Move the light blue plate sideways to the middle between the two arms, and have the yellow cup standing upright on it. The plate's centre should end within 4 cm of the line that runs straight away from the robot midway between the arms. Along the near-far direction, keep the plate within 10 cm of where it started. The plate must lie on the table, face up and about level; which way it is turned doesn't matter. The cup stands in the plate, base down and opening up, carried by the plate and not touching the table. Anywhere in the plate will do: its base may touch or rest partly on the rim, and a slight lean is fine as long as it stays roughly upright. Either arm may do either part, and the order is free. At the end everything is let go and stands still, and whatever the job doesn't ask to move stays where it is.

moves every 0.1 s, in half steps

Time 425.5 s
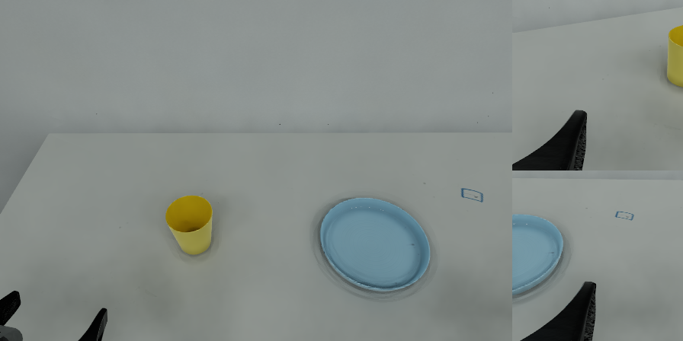C547 R593606294514537592599492488100 L441606295510536593598511485100

R499496502492500504460 L503492502496502499500
R497492500484502508460 L507486503490504500500
R493486505474502513460 L511476509486506499500
R491480508468504518462 L516470512481506498500
R489480514464504520474 L521468519478508498500
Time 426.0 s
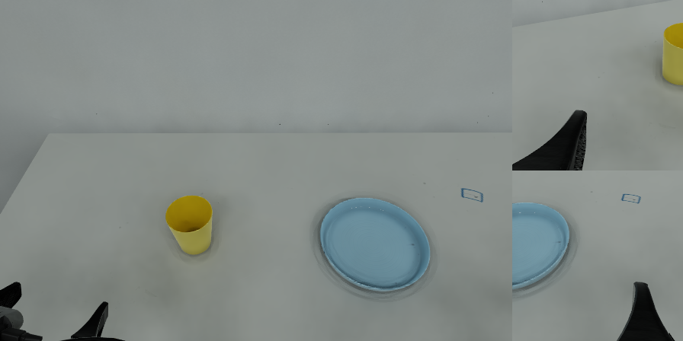C547 R592605295511551585599498489034 L443602297512543589598510482100

R488482518461504520490 L523468523476508498500
R486486524460504522500 L526470531474510497500
R485488529458506523500 L528472535471510498500
R480492535460506524500 L533478542471510498500
R479494539460504524500 L535482546471510498500
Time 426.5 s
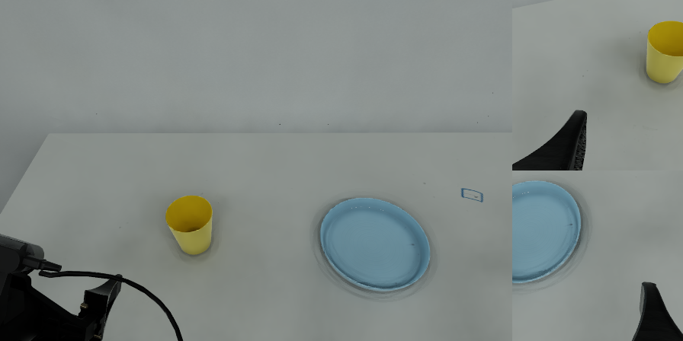C547 R589602301504574567599508485028 L447597304517559579596507475100

R478500544462504526500 L537488553473508499500
R475502547462502526500 L542494554472510500500
R477508551462502526500 L545502556472508500500
R478512554462502526500 L545508559472508503500
R478518557462502526500 L547516560472508503500
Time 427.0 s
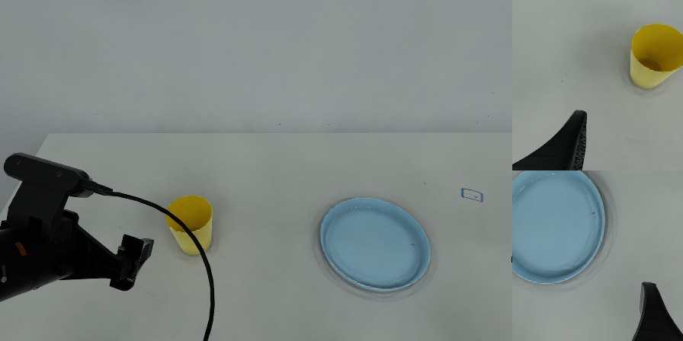C547 R584604311490589544596521479028 L455596315520573565595502468100

R477522558462502526500 L549522560473508504500
R478528557463502527500 L547526553475506506500
R481526549470502525500 L543526545479504504500
R483524540475500521500 L534524535482504503500
R486520530479500517500 L529520528488504503500
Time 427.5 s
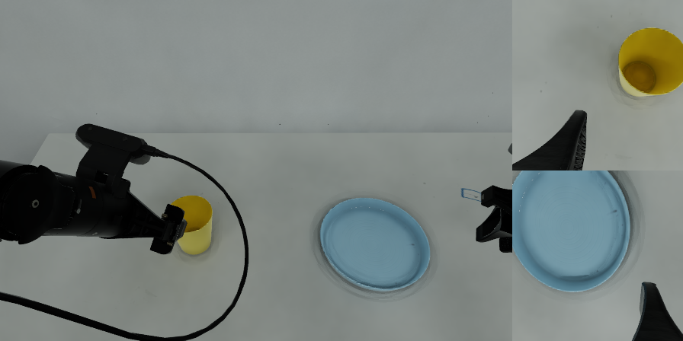C547 R580610322476594523591530472028 L463602325519583552593500464100

R490516525483500515500 L525518520489502501500
R492514519486500512500 L522516515490502503500
R495512516490500510500 L518514512492502501500
R494510513491500508500 L515512510493502502500
R496508512491500508500 L515510510494502501500
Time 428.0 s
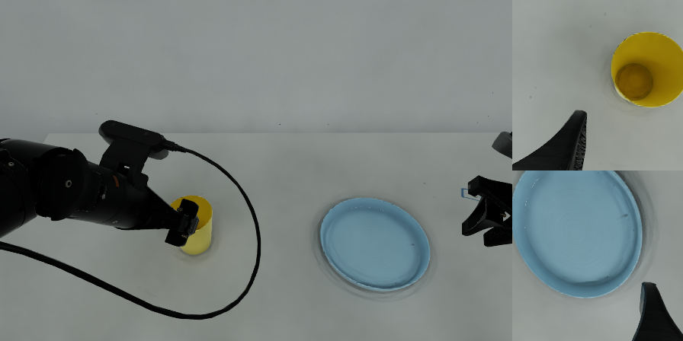C547 R578614326470594516589533469028 L466605328519586547593500463100

R497508513491500508500 L515510510494502501500
R497508513491500508500 L515510510494502501500
R498504509495500506500 L512508507
L509504502
L507502501
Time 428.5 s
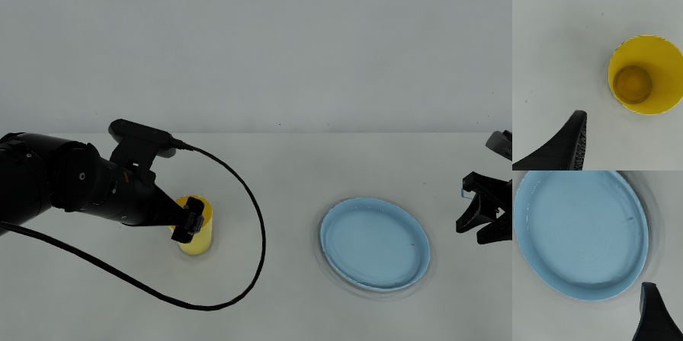C547 R578615328467594513588535468028 L467606330519587545593500462100

L506502499
L506500499
L506502499
L506500499
hold
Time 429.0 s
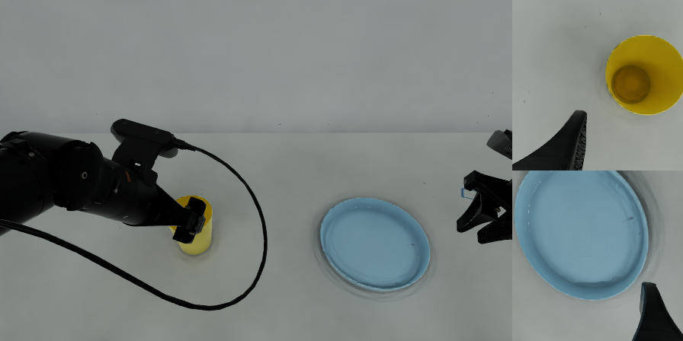C547 R578615328467593512588536468028 L468606330519587545592499462100

hold
hold
hold
R490526503 L506524515
R482552506 L513548528
R474574510 L518566542
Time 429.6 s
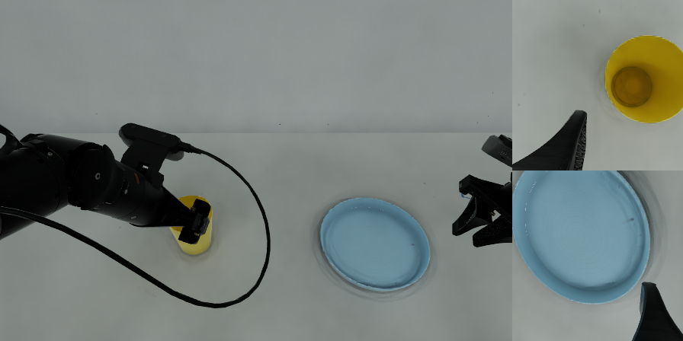C547 R577619328466593511587536467028 L469611332518588543593499462100

R468584511 L518572545
R473570509500500497500 L515562535
R477564507 L515558532
R477560507 L513556531
R481556505 L512550527
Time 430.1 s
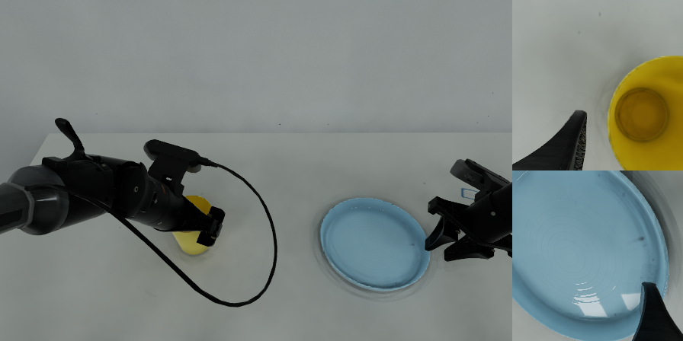C547 R572633330466594510588535467028 L472624339518588543593499462100

R482548503 L510540523
R486536502 L509526517
R490528500 L508518516
R493518497501500498472 L506508512503498500460
R495512496501500498472 L504500511503498500460
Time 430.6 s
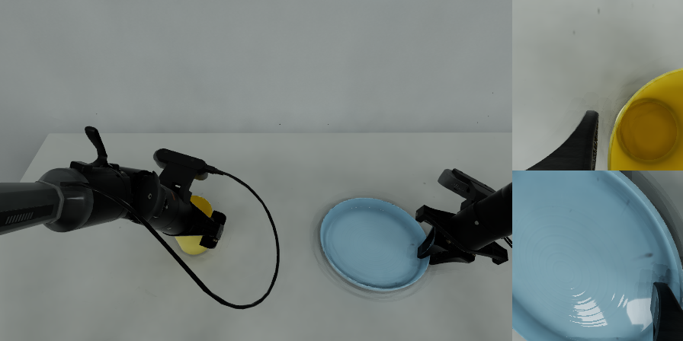C547 R570638331466593511587536467009 L473630341518589542593499463078

R497508495501500498486 L504496508504500498460
R497508495 L501496506504500498460
R498508493 L501496506503500500460
R498508493 L501496506503500500460
R498494493 L499476504
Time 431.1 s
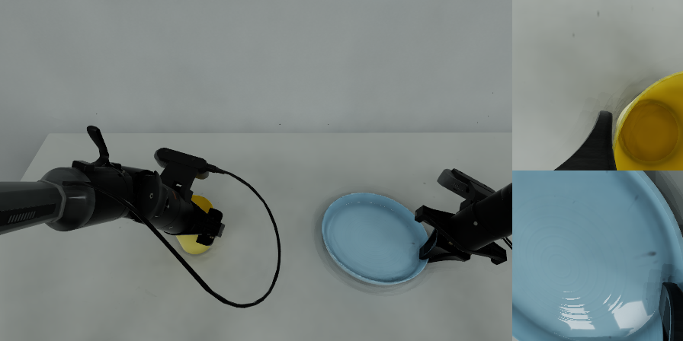C547 R570638332466593512587536467004 L473630342518589543593499463070

R501482493 L500456503
R501464493 L499428502
R502448497 L497408498
R501454498 L495430496
R502466504 L495460496
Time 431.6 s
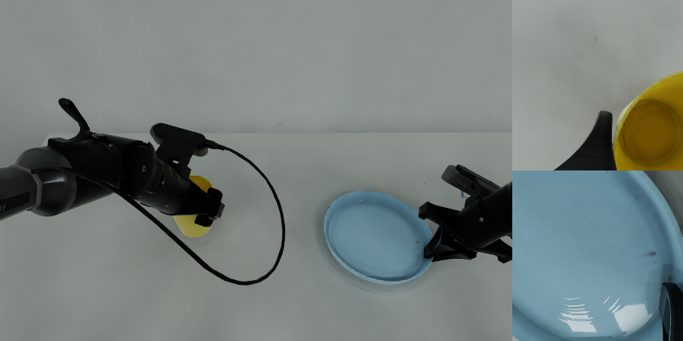C547 R570634330467594511587535466004 L474618343519588544593499462070

R502478507 L494484495
R501482508 L495490496
R501482508 L496490499
R501482508 L496488499
R502484507 L496490499
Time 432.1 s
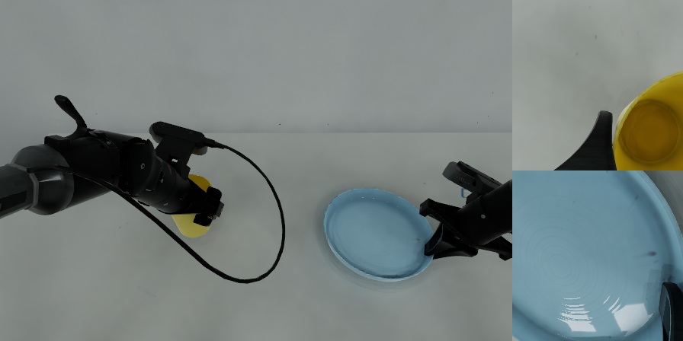C547 R570632330467594511587535467004 L474617342519588543593499462070

R502490504 L497492500
R500496503
hold
hold
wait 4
R469500501
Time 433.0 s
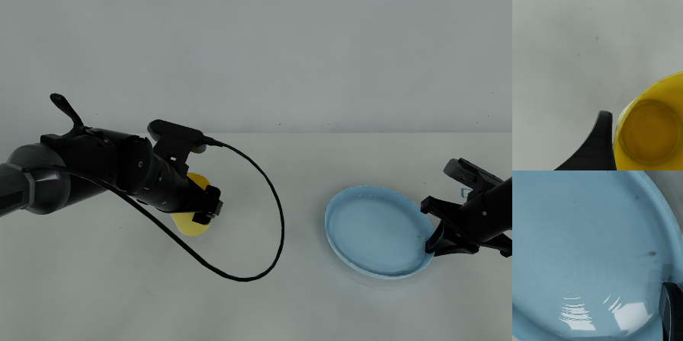C547 R569631331467594512588535467004 L474617342518588543593499462070

R440500501
R440500501
R435500504
R430500508
R418502509
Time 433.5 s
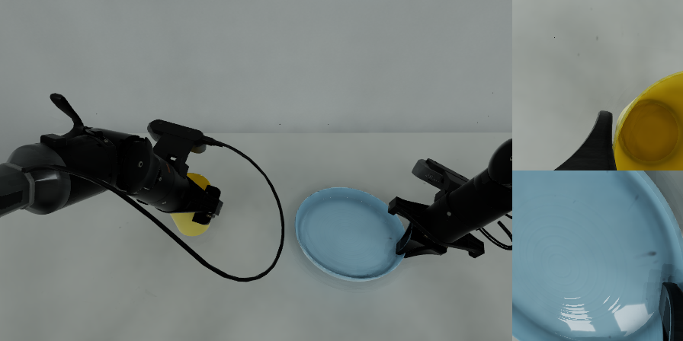C547 R556631330466594510588535468004 L474617342518588543593499462070

R440504508
R440506508
R435506507
R427506508
R441506507
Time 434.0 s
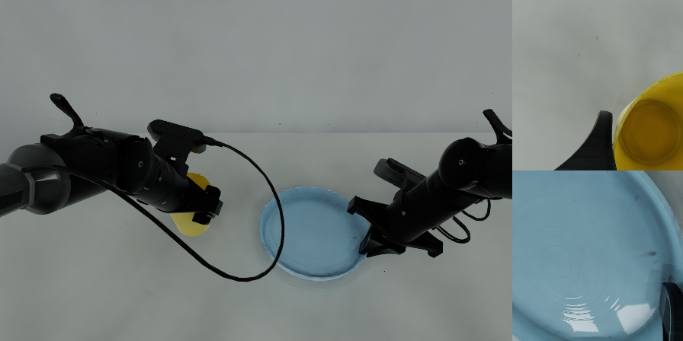C547 R541631330467594510588535467004 L474617342518588543593499462070

R453514508
R463518508
R467522509
R471518508
R477516507
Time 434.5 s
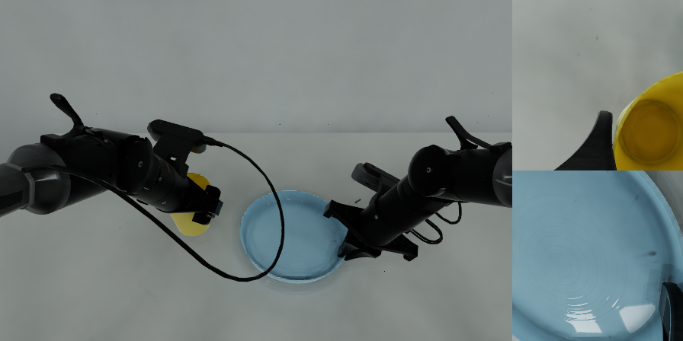C547 R534633330467594510588534467004 L474617342518588543593499462070

R485518509
R491520508
R493522509
R494522508
R495520506
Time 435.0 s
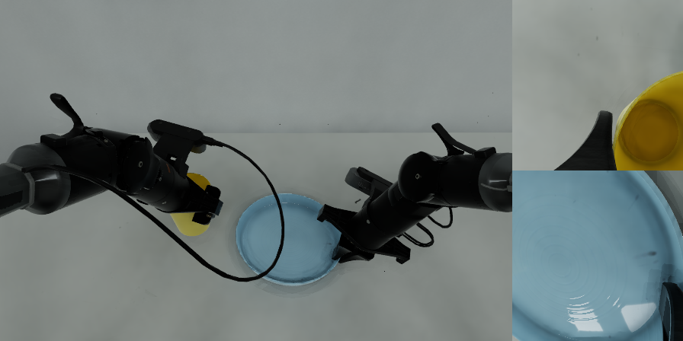C547 R533636330468594510588534467004 L474617342518588543593499462070

R496514505
R498510503
R498508503
R499508502
R499508502
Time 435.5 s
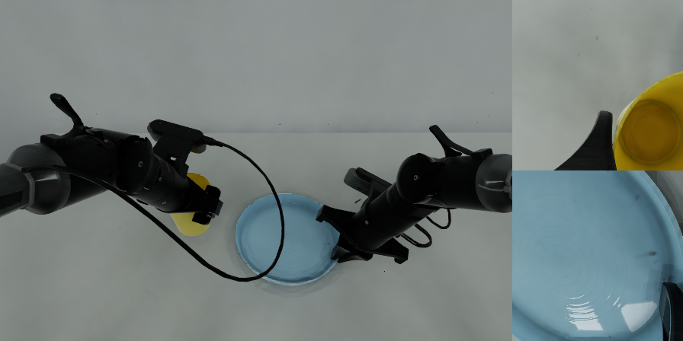C547 R532637331468594511588534467004 L474617342518588543593499462070

R499508502
R498506499
R501506496
R501504496
hold
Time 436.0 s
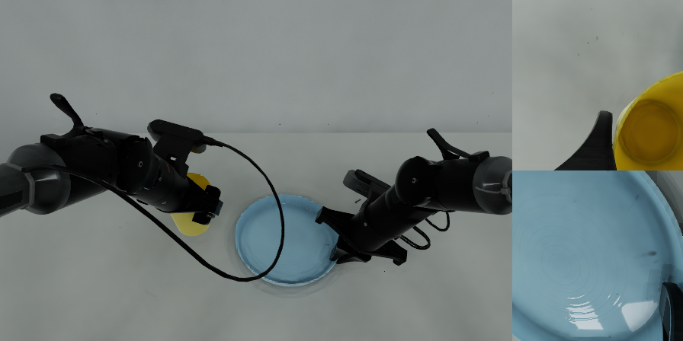C547 R532638331468594512588534467004 L474617342518588543593499462070

hold
hold
R500500500500500500523 L522500497500504500490
R500500500500500500523 L544498497500510500490
R500500500500500500516 L567500492500514500490
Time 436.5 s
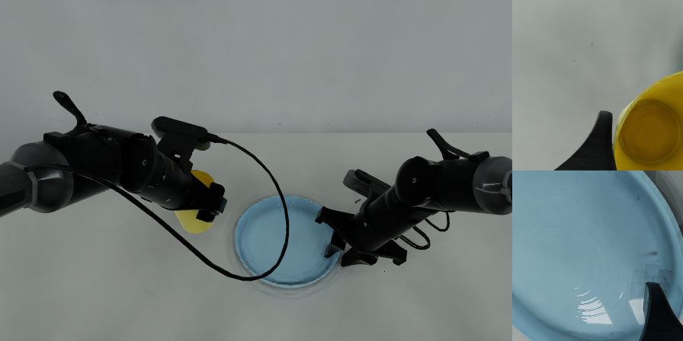C547 R532638331467594512588535467024 L477615343520587544592499461070

L586504489500518500490
R511472496 L591510488499520502490
R522444492 L591512488496520502490
R523442490 L567514490496516502490
R535438485 L563514489496514502490
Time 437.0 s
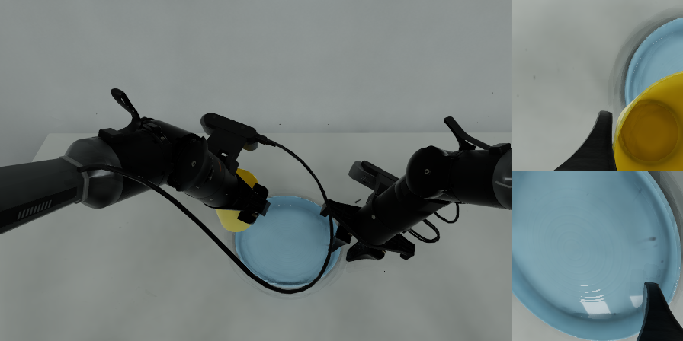C547 R533631330467593512588536468025 L493614342526587543586499450070

R544434484500500500500 L563514489496514502490
R549426483 L566512488498514503490
R557430477503500500500 L566518488498516503490
R562436470504498498500 L566524488498516503490
R566442468506498499500 L566528488496516502490
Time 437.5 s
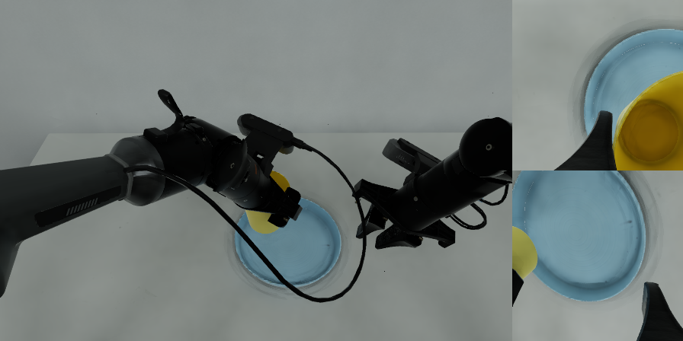C547 R542616327465592516587539468025 L505615341529587540582499442070

R566442468507498501500 L553538488496514502490
R566440468507498501500 L542546490498514503490
R563442469506498502500 L532550492498512503490
R543462475 L525538494499510502490
R537468476500498500500 L519528495498506499490
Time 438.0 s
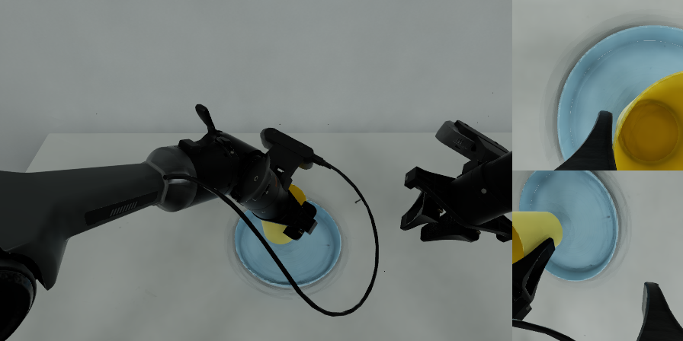C547 R553605323464591521587541472025 L511621341530588537577500437070

R533470478502500501500 L515524494
R535468479 L514524496
R531470481 L511528493
R525476482502500501500 L509528492
R521478486 L507528491
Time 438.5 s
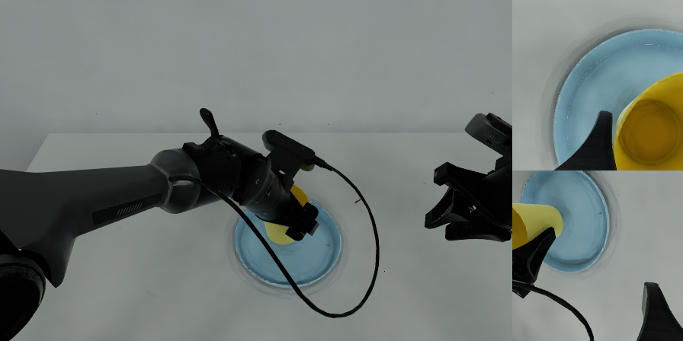C547 R559600320463590523586542473025 L512622341531587538577500437070

R519480489 L507526491
R516484490 L509524489
R510488490 L509528489
R505490494 L507534491
R504490498 L507536491
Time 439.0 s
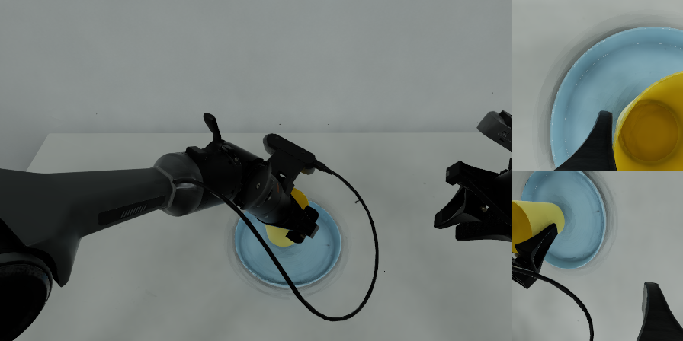C547 R561599319463590523586543473025 L512624341531587538577500436070

R504492498 L507530491
R504492498 L506524489
R504492498 L506518489
R503492500 L506518489
R502494501 L506518489
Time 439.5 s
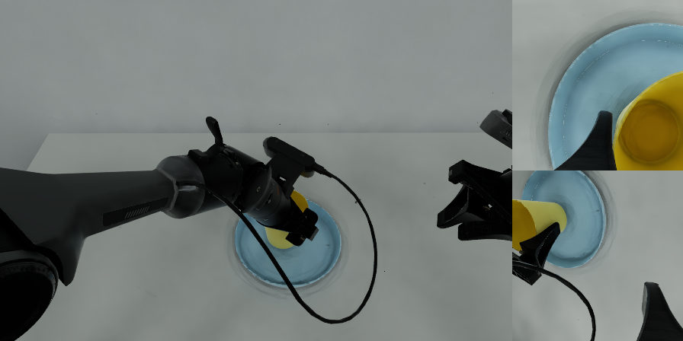C547 R561598318463590523586543473025 L512625341531587538577500436070

L507518491
L506516492
L504510495
L500504497
hold
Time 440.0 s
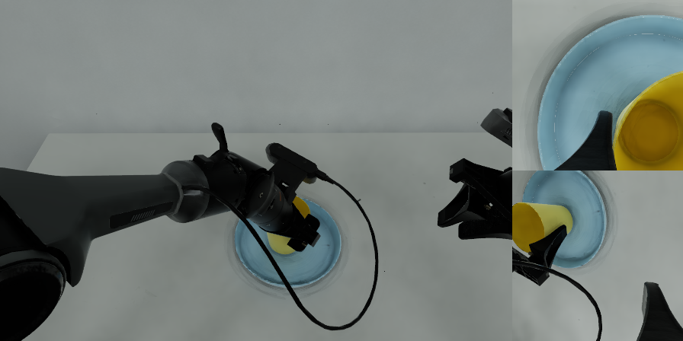C547 R561598319463590523586543473025 L513628340531588536576499436070

hold
hold
hold
L502498501500502500531
L502498501500502500531
L500498500500500500525
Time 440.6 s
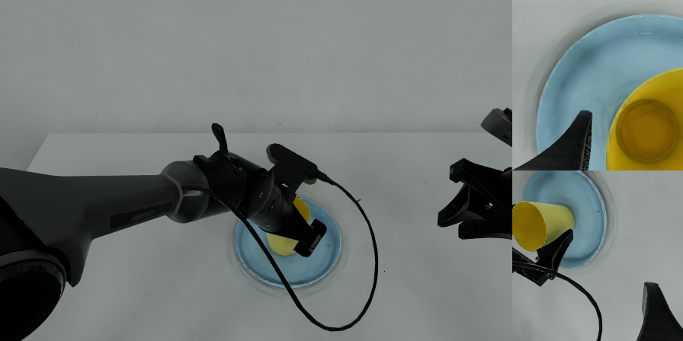C547 R561598319463590523586543473025 L513628340532588536576499435096

L499500502500500500506
hold
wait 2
L489472488
L479444475
L467414461
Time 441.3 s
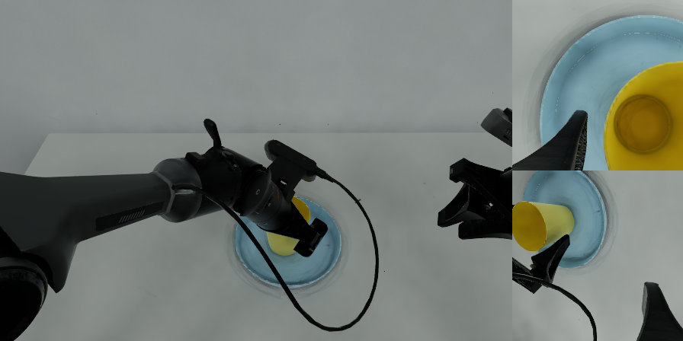C547 R561598319463590523586543473025 L512623338532587536576499435099

L461396456
L458390453
L455390454
L465426470
L478458485
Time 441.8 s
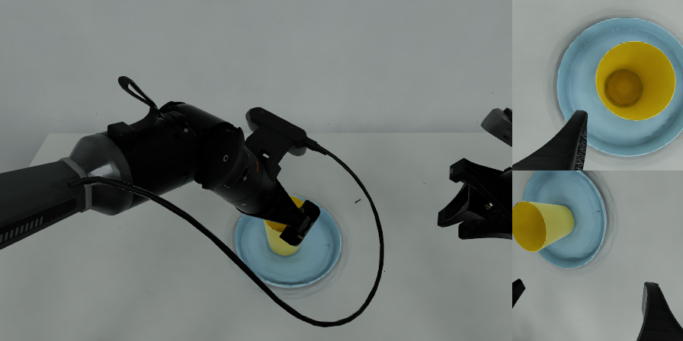C547 R561598319463590523586543473025 L506604330533587536575499434099

L487484497
L490492500
L492492501
L492492504
L493492502
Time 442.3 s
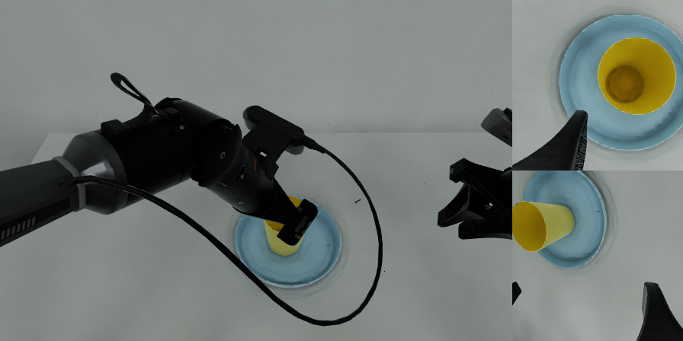C547 R561598319463590523586543473025 L505603330532588535575499434099

L496494502
L497496500
hold
hold
hold
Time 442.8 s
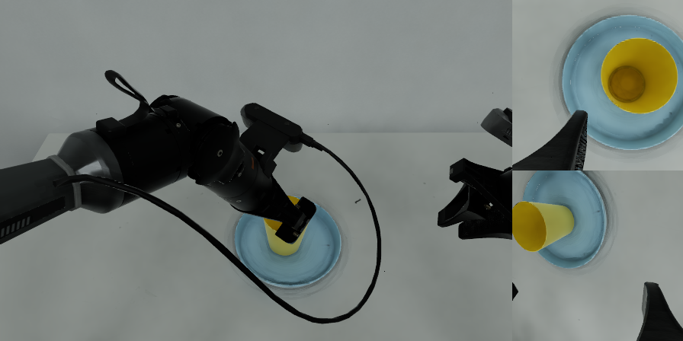C547 R561598319463590523586543473025 L505602330532588536576499435099

hold
hold
hold
hold
hold
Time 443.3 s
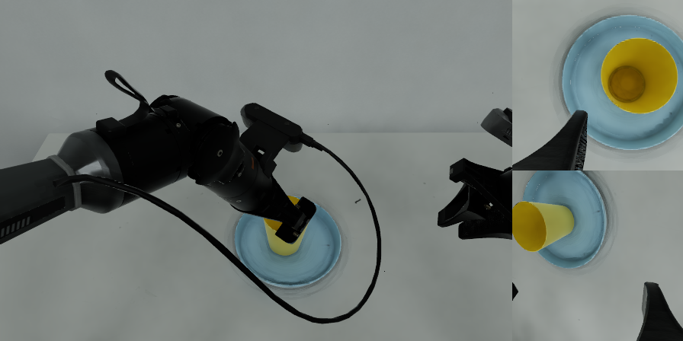C547 R561598319463590523586543473025 L505602330532588536576499435099

hold
hold
hold
hold
hold
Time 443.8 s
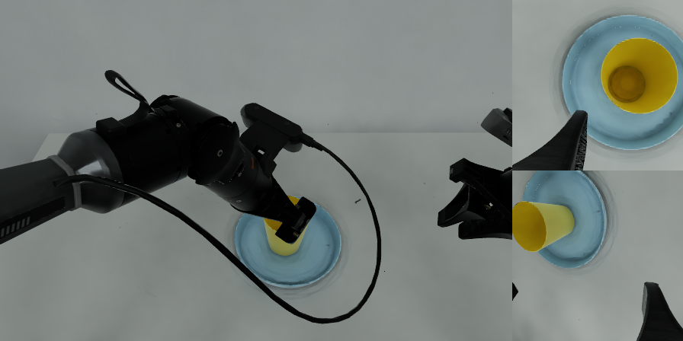C547 R561598319463590523586543473025 L505602330532588536576499435099

done
